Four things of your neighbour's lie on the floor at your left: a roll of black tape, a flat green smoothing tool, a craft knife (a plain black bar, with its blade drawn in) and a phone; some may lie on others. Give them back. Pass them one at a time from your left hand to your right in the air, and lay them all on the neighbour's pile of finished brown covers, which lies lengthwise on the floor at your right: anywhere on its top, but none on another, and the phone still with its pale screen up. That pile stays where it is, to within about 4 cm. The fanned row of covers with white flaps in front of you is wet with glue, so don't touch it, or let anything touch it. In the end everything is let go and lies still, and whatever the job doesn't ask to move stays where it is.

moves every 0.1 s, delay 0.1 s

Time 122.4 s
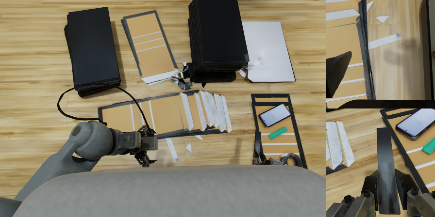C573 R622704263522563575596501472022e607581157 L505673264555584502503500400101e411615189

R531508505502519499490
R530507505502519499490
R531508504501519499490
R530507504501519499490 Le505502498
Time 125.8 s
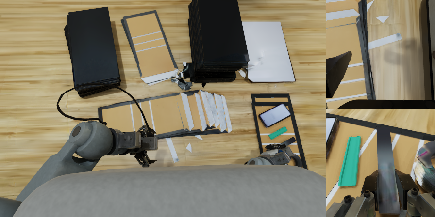C573 R665725268573558535543500410022e593617179 L505673264555584502503500400101e412615188

R501508501
R500506501
R500506501
R499507501
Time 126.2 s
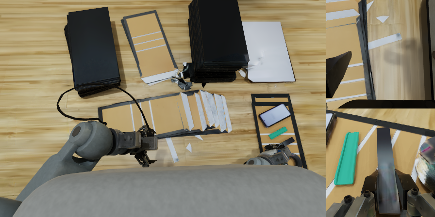C573 R665727268573558535543500410022e594618182 L505673264555584502503500400101e412615188

R499506501
R498503501
hold
hold
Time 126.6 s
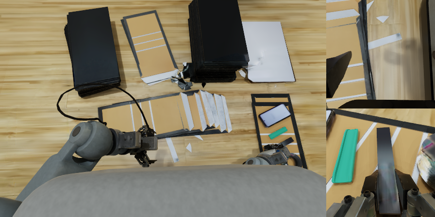C573 R665729268573558535543500410022e594619183 L505673264555584502503500400101e412615188

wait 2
R499500500501500500522
R500500500500500500522
R500500499500500500519
R500500500500500500506
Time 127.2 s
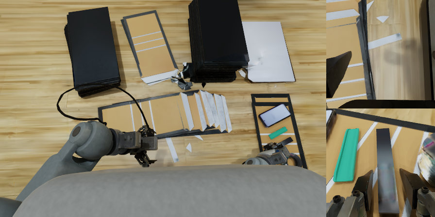C573 R665729268573558536543501410040e593619183 L505673264555584502503500400101e412615188

hold
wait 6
R499495499
R498490499
R496480498
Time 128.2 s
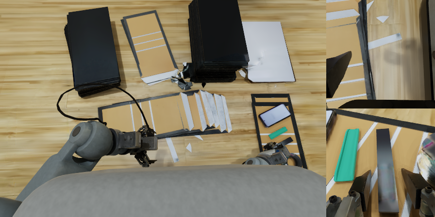C573 R664728268573558535543500410043e593618181 L505673264555584502503500400101e412615188

R495472497
R493468498
R493467498
R493467498
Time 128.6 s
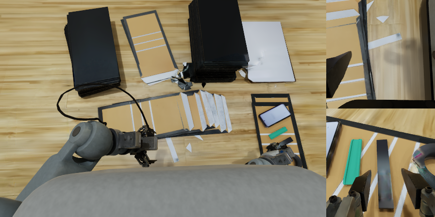C573 R662718266573558535543500410043e594613175 L505673264555584502503500400101e412615188

R493468498
R495475499
R497482500
R499491500
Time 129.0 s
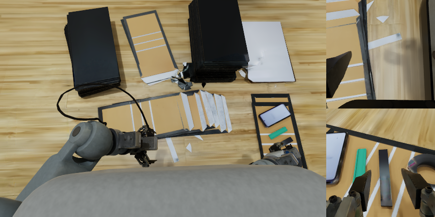C573 R659708266573558535543500410043e595608169 L505673264555584502503500400101e412615188

R500497500
hold
hold
hold
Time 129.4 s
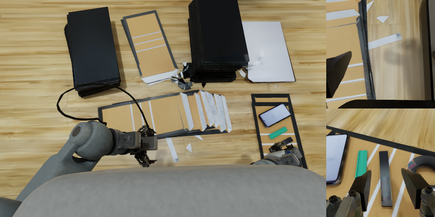C573 R659706266573558536543501410043e595607168 L505673264555584502503500400101e412615188

hold
hold
hold
hold
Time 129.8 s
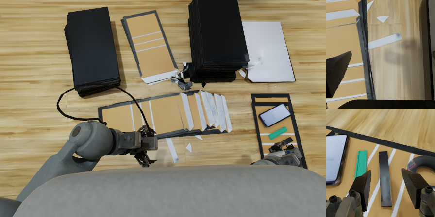C573 R659706266573558536543501410043e595607168 L505673264555584502503500400101e412615188

hold
hold
hold
hold
